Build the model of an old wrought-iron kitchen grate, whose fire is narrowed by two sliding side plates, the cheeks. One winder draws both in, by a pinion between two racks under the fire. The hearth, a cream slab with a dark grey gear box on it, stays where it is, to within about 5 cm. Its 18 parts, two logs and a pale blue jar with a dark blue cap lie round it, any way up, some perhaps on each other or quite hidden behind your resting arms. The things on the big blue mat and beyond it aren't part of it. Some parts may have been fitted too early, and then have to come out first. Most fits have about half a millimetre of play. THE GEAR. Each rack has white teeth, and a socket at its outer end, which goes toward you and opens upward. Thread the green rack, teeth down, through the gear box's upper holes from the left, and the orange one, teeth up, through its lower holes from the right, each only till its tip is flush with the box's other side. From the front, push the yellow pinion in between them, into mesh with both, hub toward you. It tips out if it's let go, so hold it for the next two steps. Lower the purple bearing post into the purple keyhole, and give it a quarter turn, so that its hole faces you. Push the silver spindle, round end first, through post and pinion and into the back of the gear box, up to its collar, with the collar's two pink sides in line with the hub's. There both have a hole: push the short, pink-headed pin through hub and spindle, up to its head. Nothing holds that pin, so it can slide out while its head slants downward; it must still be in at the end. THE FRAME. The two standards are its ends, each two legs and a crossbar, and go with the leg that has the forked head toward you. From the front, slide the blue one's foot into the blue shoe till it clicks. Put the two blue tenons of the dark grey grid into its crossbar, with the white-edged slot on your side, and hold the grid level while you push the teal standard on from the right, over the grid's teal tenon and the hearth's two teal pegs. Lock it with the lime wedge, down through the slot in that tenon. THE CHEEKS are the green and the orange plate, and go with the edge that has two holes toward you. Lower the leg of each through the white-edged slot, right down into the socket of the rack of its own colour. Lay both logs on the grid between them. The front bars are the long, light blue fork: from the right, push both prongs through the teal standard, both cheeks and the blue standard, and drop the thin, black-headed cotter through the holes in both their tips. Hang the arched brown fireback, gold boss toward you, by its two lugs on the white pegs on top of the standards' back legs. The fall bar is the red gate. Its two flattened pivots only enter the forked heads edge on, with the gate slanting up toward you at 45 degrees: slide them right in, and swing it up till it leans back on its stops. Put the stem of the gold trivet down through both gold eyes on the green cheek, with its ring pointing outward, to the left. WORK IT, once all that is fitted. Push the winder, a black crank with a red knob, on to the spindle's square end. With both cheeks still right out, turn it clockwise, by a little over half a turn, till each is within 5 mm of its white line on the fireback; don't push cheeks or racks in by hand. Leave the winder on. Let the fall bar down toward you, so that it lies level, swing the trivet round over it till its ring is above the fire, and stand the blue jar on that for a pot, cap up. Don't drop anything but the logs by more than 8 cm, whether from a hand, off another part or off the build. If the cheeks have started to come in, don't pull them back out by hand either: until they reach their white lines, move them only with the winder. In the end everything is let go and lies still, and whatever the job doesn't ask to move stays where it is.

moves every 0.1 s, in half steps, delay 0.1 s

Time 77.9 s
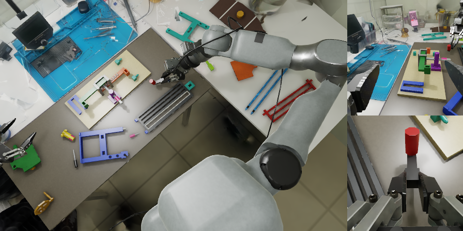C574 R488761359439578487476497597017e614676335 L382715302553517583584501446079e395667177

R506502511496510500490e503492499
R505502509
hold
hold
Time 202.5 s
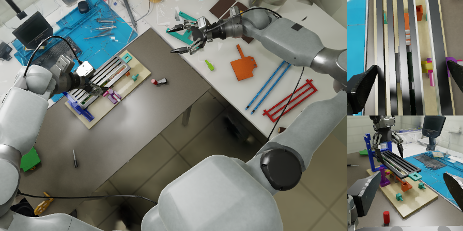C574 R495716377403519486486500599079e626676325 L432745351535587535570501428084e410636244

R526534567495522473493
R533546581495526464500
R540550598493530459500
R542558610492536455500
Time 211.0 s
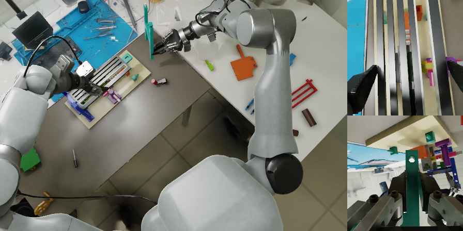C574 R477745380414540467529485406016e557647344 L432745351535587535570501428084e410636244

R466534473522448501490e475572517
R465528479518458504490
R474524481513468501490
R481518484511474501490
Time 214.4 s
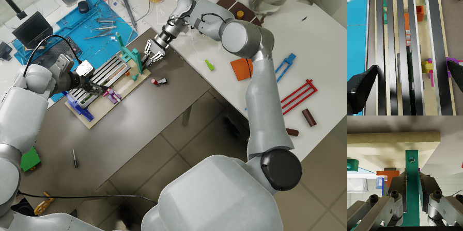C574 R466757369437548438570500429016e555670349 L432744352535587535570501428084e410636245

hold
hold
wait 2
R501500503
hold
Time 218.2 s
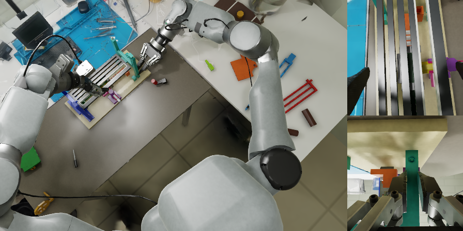C574 R462757365439549438571500430016e560674350 L432744352535587535570501428099e410636245

R495500496
R497500496
R495500496
R495500496
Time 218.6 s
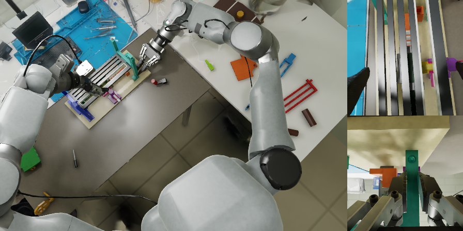C574 R462757364438548438571500430016e561675350 L432744352535587535570501428099e410636245

R496500498
hold
Re509502500
Re509502500
hold
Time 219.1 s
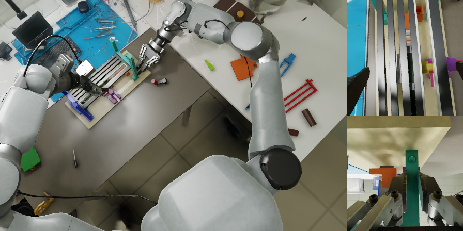C574 R462757364439549438571500430016e561675350 L432744352535587535570501428099e410636245

hold
hold
R498500499500502500524
R498500499500502500524
R499500497500500500520
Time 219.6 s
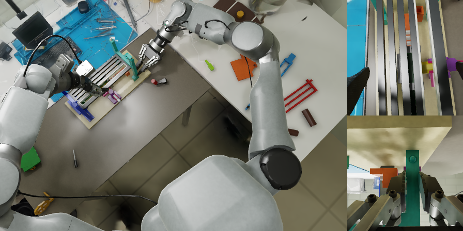C574 R461757364438548438571500429026e562675350 L432744352535587535570501428099e410636245

R502500501501500498506
hold
hold
hold
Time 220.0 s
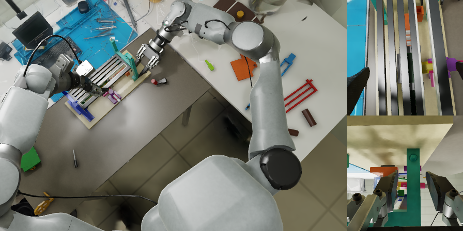C574 R461756364438549438571500429038e562675350 L432744352535587535570501428099e410636245

R506498505
R512494512
R518488519
R517484521
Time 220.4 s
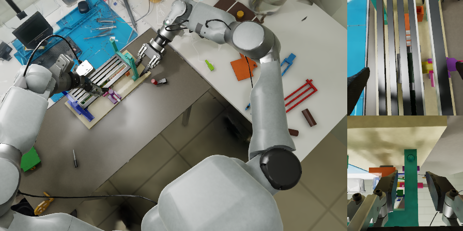C574 R463756365439549438571500430038e562675350 L432744352535587535570501428099e410636245

R513484519
R507488514
R511486518
R518480524
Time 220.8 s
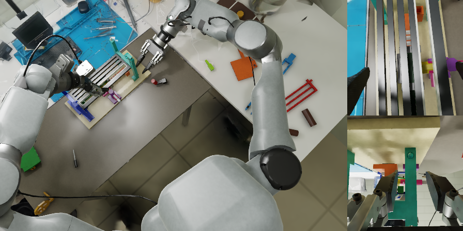C574 R466754367439549438571500430038e563674350 L432744352535587535570501428099e410636245

R511486518
R502494510
hold
hold
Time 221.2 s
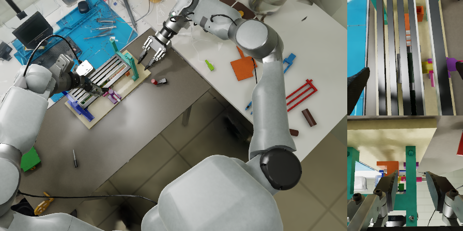C574 R468752370438549438571500429038e565674350 L432744352535587535570501428099e410636244

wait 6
R514484498493510506532 L493482492
R530470496486520511532 L486464487
R555450495478534518522 L476440476504498497500
R561436487472542522506 L472428465505496494500
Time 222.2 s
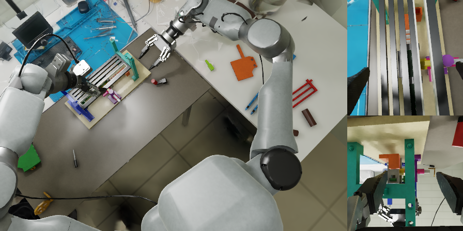C574 R472747371428541443562499421067e576673348 L430740350535587535570501428099e409634241

R576426478464550525500 L463416452513494486500
R579422473458554529500 L464410446517494482500
R579440473448550526500 L451416431523490475500
R569456475443546524500 L446422426527488471500
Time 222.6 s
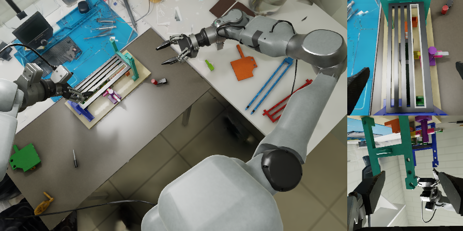C574 R488732372405512470528484405069e610672337 L422722340542578545573500431099e404632221

R562476480439542522500 L430454419530486463500
R560490484434540522500 L424476421535486459500
R557500487433536520500 L415502418533484462500
R557504487432534519500 L412512419533486467500
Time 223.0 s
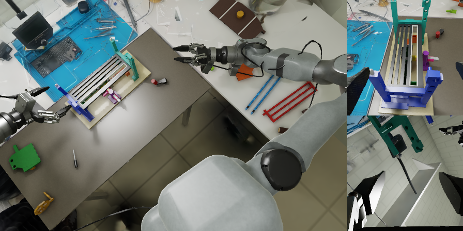C574 R501726371401489503504445417069e629676321 L408713324555552565578496438099e396645195

R552508489432534519500 L418512429529488476500
R548512487431532521500 L420516439525488485500
R546516486430530523500 L434506452522492490500
R545520488429528520500 L441508457518492495500
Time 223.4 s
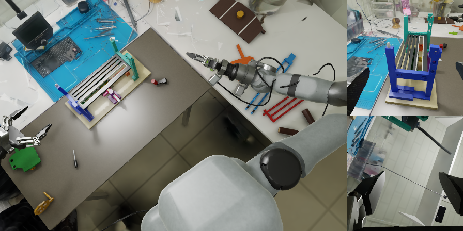C574 R513727372408484536498411454069e639678307 L393714310556528578582496443099e395659181

R544518490429528520500 L453504469514494498500
R544512492430528523500 L463502474510496498500
R541512488432526523500 L474502481507498499500
R542512491432528523500e529510405 L476500485507496499500
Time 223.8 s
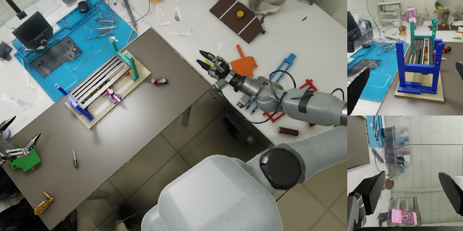C574 R525732373421497561509401506069e647678291 L384715304554519582584500445099e395663179

R540516490434528524500e523512407 L486500491
R536512490435528527500 L493500497
R536514490435528527500
R536512493439528527500
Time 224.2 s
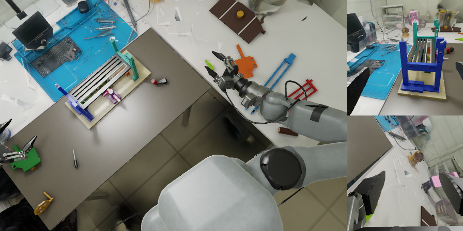C574 R535738372435520574532420550069e651679274 L382716302553517583585500447099e395664178

R536520490440530529500 L502496501
R535524487440532529500 L502496501
R528532482446530530500
R522534482457530531500
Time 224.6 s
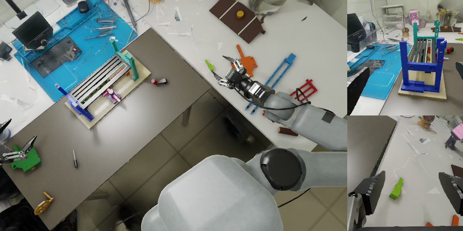C574 R544745370447542573560458568069e652681263 L382715302553517583585500447099e395664178

R515544476467528529500
R509546471475526526500
R504542473479520521500
R499534478483516517500
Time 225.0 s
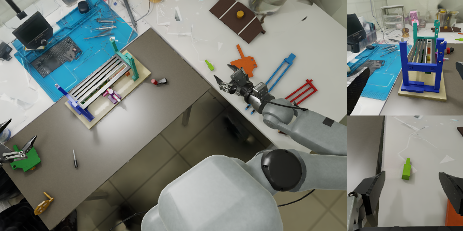C574 R548754366453549573579487560069e651684259 L382715302553517583584501446099e395664178

R502524486490514513500
R500518487490510511500
R498510490495504506500 Le500510496
R497502496e498510490 Le500510496
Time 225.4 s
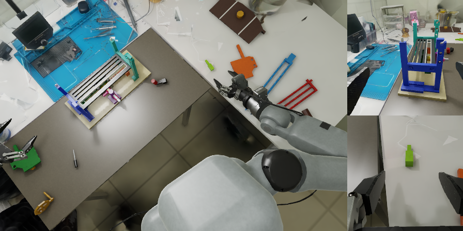C574 R548758363455551573585499553069e651687258 L382715302553517583584501446099e395664178

Re499510493
hold
R497502496
R497502496
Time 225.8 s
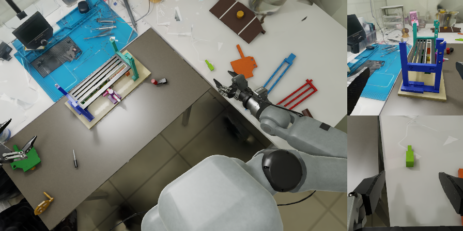C574 R548758363455550574585499553069e651688257 L382715302553517583584501446099e395665178

hold
hold
hold
R492510512510500507477
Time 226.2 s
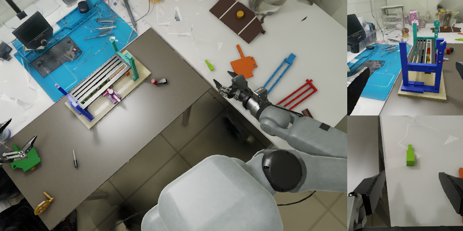C574 R548759363455551573585499553069e651688257 L382715302553517583584501446099e395665178

R485520524523502513477
R487538527525502514484
R483542527524500515495
R485538533515502511500
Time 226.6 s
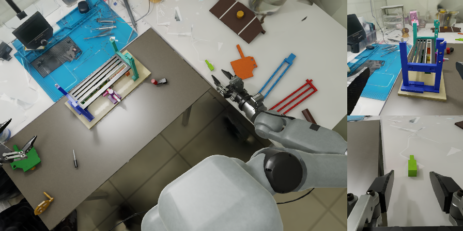C574 R544761368451533581585499553048e650695263 L382715302553517583584501446099e395665177

R486532535506502505500
R484514534
R486510529
R491506520
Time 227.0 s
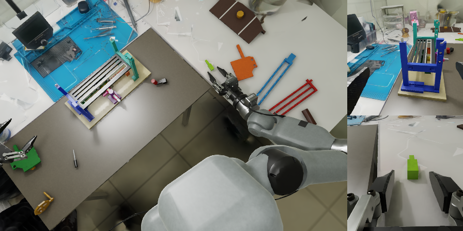C574 R541766374450527582585500552047e647704269 L382715302553517583584501446099e395665177

R493504515
R498504508
R500502504
R503502504
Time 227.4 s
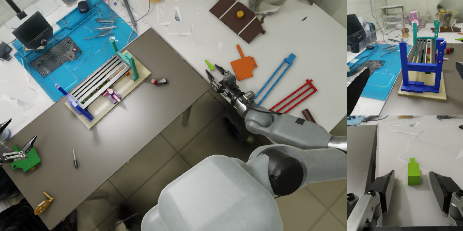C574 R540767376450526582585500552047e646706272 L382715302553517583584501446099e395665177

hold
hold
R502500501500500500460
R502500501500500500460
R502500501500500500466
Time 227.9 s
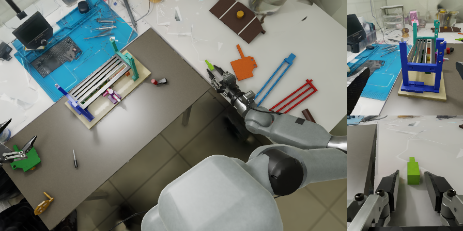C574 R540767376450527582585500552026e646706272 L382715302553517583584501446099e395665177

R502500501500500500485
R500500500500500500487
R500500500500500500487
R500500500500500500487
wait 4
R501476498
R501454498
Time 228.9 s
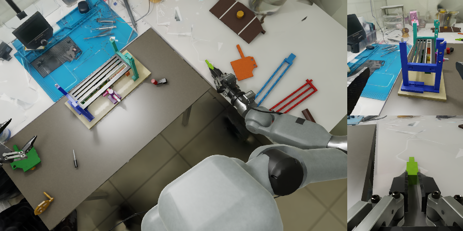C574 R540767376450527582586500552014e646705272 L382715302553517583584501446099e395665177

R476428491513492491490
R456418486525484479490
R432414475537478469490
R421412470546476462490
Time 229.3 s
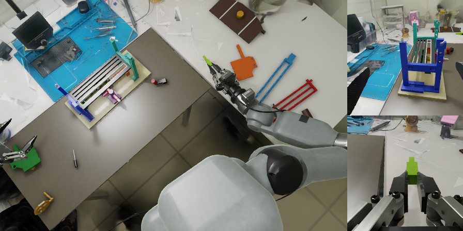C574 R535753375447522582580482557014e648699274 L382715302553517583584501446099e395665177

R415414465547474460490
R415416465545474459490
R416416467546472462490
R416418467548472463490
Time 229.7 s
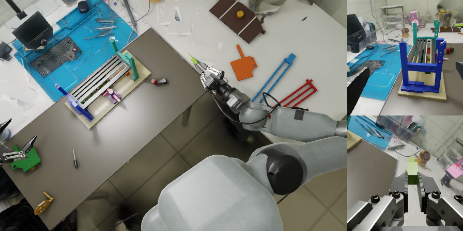C574 R519736369437512577557440556014e647692286 L382715302553517583584501446099e395665177

R421430465549470466490
R421434461548466467490
R428444464548466467490
R429442467550466468490
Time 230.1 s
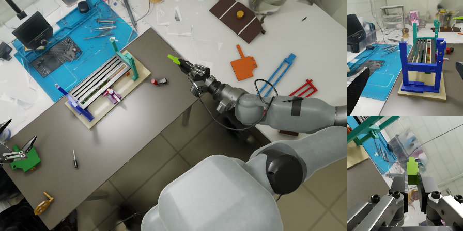C574 R502722362423505563525411538014e644686297 L382715302553517583584501446099e395665177

R433452469549464470490
R433454469550462473490
R437460475550462473490
R435460474550462473490
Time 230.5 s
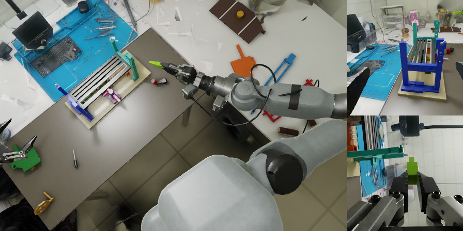C574 R487714354409505541497400506014e641681304 L382715302553517583584501446099e395665177

R438462476549462474490
R438464471549460476490
R439468474547458475490
R439470474548458474490
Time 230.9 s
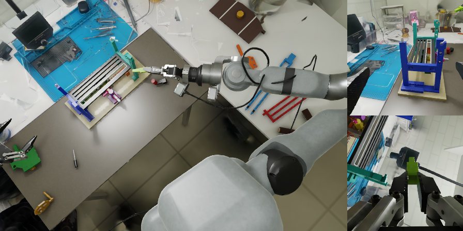C574 R474708346402515514482407468014e633673316 L382715302553517583584501446099e395665177

R441470479549458474490
R442472477549456476490
R444476483548456478490
R444480487546458477490
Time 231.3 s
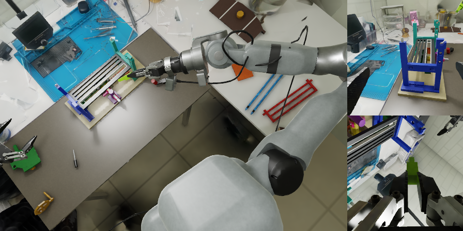C574 R462704339406533490482429432014e618658328 L382715302553517583584501446099e395665177

R448482493544458476490e398404530
R451482497544456476490e392402518
R456492508547456475490
R458500514547456475490
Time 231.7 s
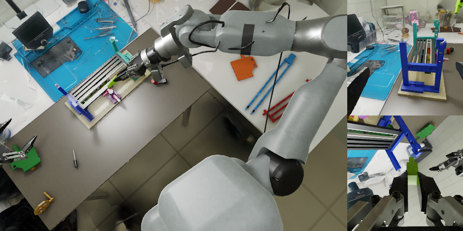C574 R452702336421555474500457410014e596640335 L382715302553517583584501446099e395665177

R465502523544456476490
R470506532544454476490e372416471
R482524558540454477490e368426465
R500540586541454473490
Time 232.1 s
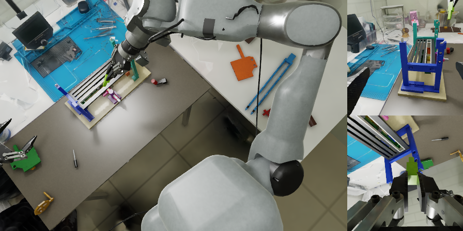C574 R445705338443577470530485406014e572627334 L382715302553517583584501446099e395665177

R515552604532464478490
R522556601524468482490
R527556594518474484490
R523550583516478485490
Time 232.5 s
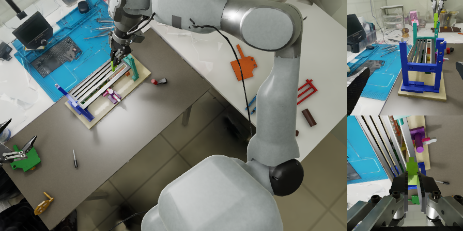C574 R448716356464590476555499416014e553624332 L382715302553517583584501446099e395665177

R522542572514480489490
R521536565511484490490
R517530550509488491490
R510526540508488493490
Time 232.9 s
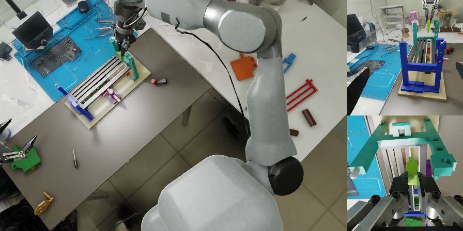C574 R452724369475595480567502425014e544629333 L382715302553517583584501446099e395665177

R512520532507490494490
R511516529506494496490
R509508518
R506504505
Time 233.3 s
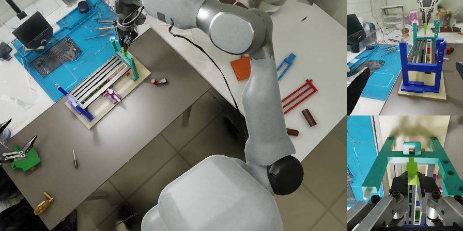C574 R454727375479596483571503430014e541632334 L382715302553517583584501446099e395665177

R504502502
R504502502
R504502502
R504502502
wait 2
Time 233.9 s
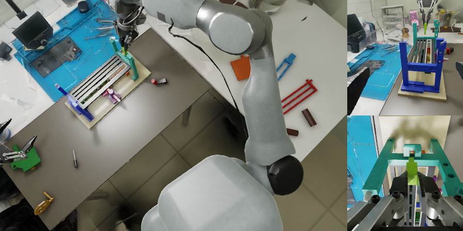C574 R454728375480596483571503430014e540633334 L382715302553517583584501446099e395665177

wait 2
R501504498498500499490
R500508496496500498490
R498510499496500498490
R496510503
R496508503
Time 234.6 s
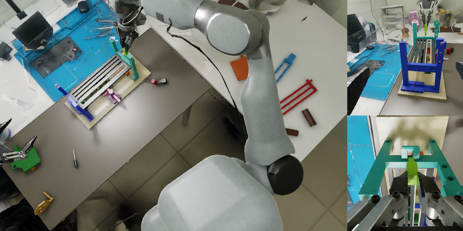C574 R455729375481596481572501430014e539634335 L382715302553517583584501446099e395665177

R498508499
R498506499
Re502510505
hold
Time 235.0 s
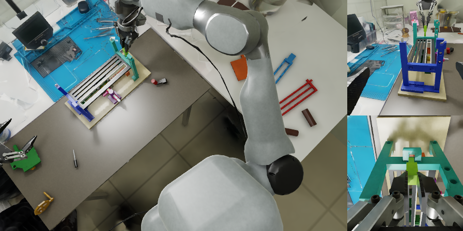C574 R454731376481596482571501430014e539635335 L382715302553517583584501446099e395665177

R498500495
R498498495
hold
hold
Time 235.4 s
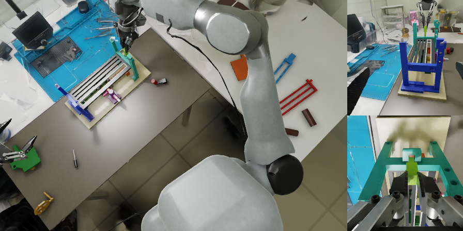C574 R454731376481596481571501430014e539635336 L382715302553517583584501446099e395665177

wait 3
R500500500498502499490
R502502501
R500506504
R499510502
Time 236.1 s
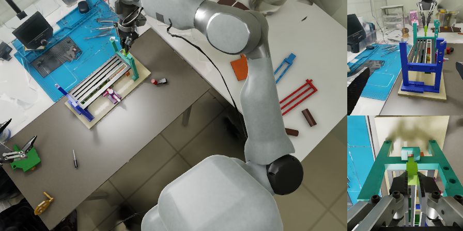C574 R455731375481596480571500430014e539636336 L382715302553517583584501446099e395665177

R499510502
R499510502
R499510502
R502512501
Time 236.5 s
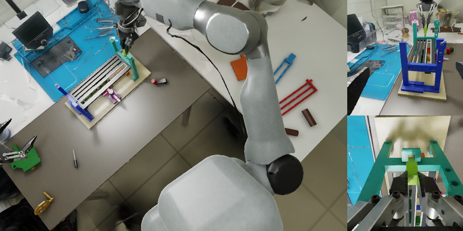C574 R454732375481596480571500429014e539636336 L382715302553517583584501446099e395665177

R502512501
R502514501
R500500500
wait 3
R500500500
R500496500
R501496503
R501496503
R502494501
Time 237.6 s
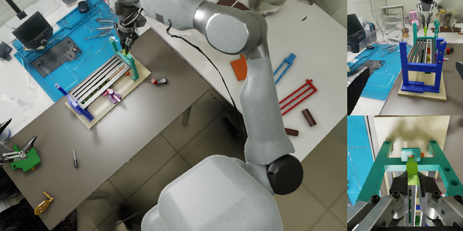C574 R454732375481596480571500429014e539636336 L382715302553517583584501446099e395665177

R504492500501500498490
R504494500
hold
hold
